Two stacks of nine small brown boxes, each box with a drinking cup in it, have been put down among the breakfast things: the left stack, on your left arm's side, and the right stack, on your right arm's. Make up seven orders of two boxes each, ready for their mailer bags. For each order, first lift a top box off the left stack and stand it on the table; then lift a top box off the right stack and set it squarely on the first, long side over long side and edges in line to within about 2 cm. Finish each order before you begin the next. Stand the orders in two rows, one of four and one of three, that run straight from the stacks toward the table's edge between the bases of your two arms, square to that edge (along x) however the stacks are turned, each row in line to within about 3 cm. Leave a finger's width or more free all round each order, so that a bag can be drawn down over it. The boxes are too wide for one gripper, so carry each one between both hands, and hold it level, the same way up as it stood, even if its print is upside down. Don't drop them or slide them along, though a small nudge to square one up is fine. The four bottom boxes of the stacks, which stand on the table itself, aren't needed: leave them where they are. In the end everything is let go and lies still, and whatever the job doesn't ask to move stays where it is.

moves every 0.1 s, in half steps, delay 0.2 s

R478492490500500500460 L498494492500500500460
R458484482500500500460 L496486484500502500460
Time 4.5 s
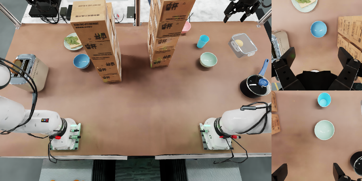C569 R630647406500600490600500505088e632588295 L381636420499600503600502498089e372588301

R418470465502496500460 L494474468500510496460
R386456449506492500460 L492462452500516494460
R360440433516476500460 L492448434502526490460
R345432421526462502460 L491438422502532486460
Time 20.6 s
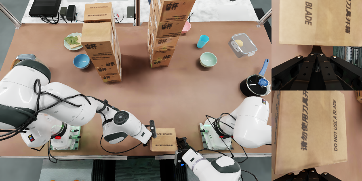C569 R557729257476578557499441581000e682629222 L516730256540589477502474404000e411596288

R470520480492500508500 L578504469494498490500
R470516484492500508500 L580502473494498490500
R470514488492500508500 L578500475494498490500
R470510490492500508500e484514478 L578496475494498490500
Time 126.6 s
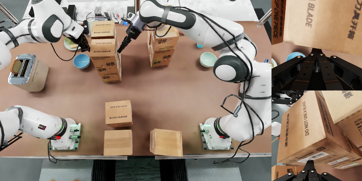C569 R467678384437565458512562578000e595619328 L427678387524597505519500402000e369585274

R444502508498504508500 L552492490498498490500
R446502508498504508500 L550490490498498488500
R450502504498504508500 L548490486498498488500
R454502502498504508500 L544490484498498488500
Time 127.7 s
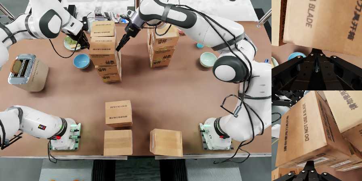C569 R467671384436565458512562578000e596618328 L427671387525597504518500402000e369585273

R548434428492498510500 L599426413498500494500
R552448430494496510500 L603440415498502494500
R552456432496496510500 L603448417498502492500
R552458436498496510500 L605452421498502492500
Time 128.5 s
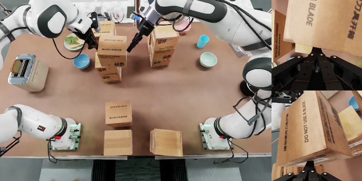C569 R486658369439565455510563577000e610599313 L446656374525597506517502402000e368585266

R554466448498496510500 L616474429492502490500
R556468450498496510500 L620480433492502490500
R552470454498496510500 L618484441492502490500
R552472454498496510500 L622490445494502490500
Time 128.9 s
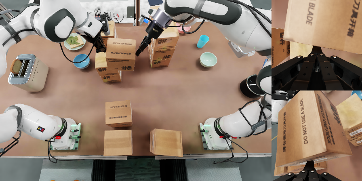C569 R498657362441566454510563577000e615593304 L458653366525597506515502401000e369585265

R554474452498494512500 L624494447496502490500
R548474454498494512500 L620498451496502490500
R540474460500496514500 L610500455496502492500
R526474466500496514500 L594500461498502492500
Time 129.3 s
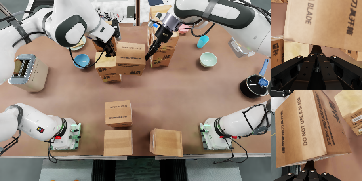C569 R511658356445568451509563577000e619590295 L470653359524597505513502401000e372585267

R512472470500498514500 L582500469498500494500
R502470476500498516500 L572498474498500494500
R494466480500498516500 L562496478
R488464486498498518500 L558494482500498494500
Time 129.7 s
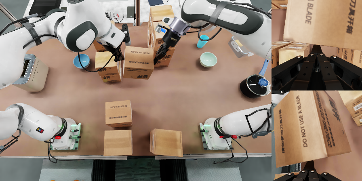C569 R520661351448570451509562578000e622588288 L480655355525597504511502401000e374585270

R484462488498498518500 L554496482
R480462490498498518500 L550496482
R478460492498498518500 L550496480
R478460492500498518500 L550496482500500494500
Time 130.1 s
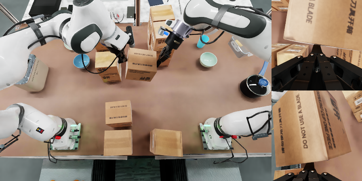C569 R523662348449570450509562578000e622587285 L483656353525597504511502401000e375585271

R476458494500498518500 L548494482
R472456496500498518500 L544492486
R468454498498498518500 L540492486
R464454500498498518500 L538490488
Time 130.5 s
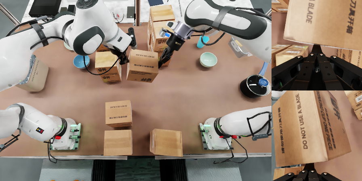C569 R525663347449570450509562578000e623587283 L485657352525597504510502401000e376585272

R464454500498498518500 L536490488
R464454502500498518500 L536490488
R464454502500498518500 L536490488
R462454502500498518500 L536490488
R462454502498500518500 L536490488
R462454502498500518500 L536490488
R464454502498500518500 L536490488
R462454502498500518500 L536492488
R462454502498500518500 L536492488
R476460494498498516500 L550498478
R490464484500496516500 L562506468
R508478470500492514500 L580520453498500496500
R522488462502492514500 L594532441
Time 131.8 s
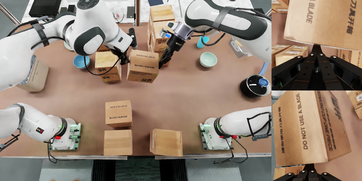C569 R526664346450570449509562578000e623587282 L486657352525597505510502401000e376585272

R516484466502492514500 L588528445498502494500
R518492464502492512500 L586536443498502494500
R518496460504492512500 L582542441498502494500
R518502458504490510500 L580546437498500494500
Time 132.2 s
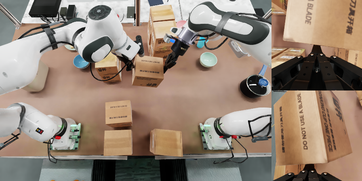C569 R533668341452570447506563577000e624586278 L493662346523597504509502400000e379585274

R516510456504490510500 L576556431498500492500
R512514454504490510500 L570562430498500492500
R508514456504490510500 L562564430500500494500
R502520458506492512500 L558566430
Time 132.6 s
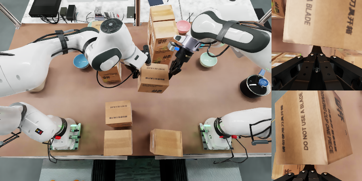C569 R541674333456571445505563577000e625586273 L500670338523597503507501400000e382585277

R496526458508492512500 L558566430500500494500
R488528460508492510500 L554562434500500494500
R480530454508492510500 L552564436500500494500
R472532450508492512500 L548566436
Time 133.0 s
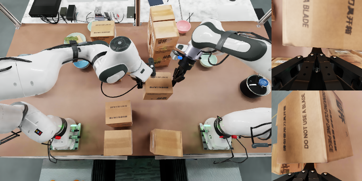C569 R547683326459571443503564577000e626586268 L506681329523597502506501400000e385586279

R468528452506492512500 L548562438498500494500
R462530450506494514500 L546564436498500494500
R456528448504496516500 L546564436498500492500
R450526450504496518500 L546562438500498492500
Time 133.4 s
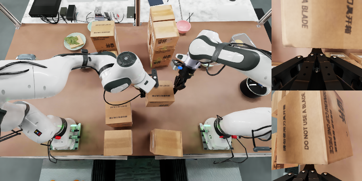C569 R551694318463573442501563578000e626587265 L510692321522597502504501400000e389587282

R448528450502498518500 L544564436500498492500
R446530452502498518500 L544564434498498492500
R446528454500498518500 L544560436498500490500
R442532456500498518500 L542560438498498490500
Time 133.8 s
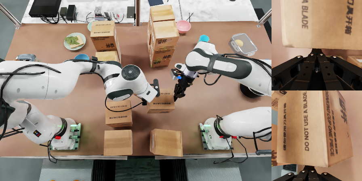C569 R553705310466574441500562578000e626587264 L512703313522598501503501400000e393588286

R438536456498500518500 L540562440498498490500
R434540458496500518500 L538562440498498490500
R430546456494500518500 L536564442498498490500
R428550456494502520500 L534568444500496492500
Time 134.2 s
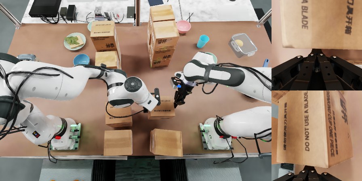C569 R555715302467574442499561579000e625587264 L514714305522598500502500400000e398591290

R424544461494502520500 L532562450500496492500
R424540469494502518500 L532556456500496492500
R422530477494502518500 L530546464498496490500
R418522485494502518500 L530536474500496490500
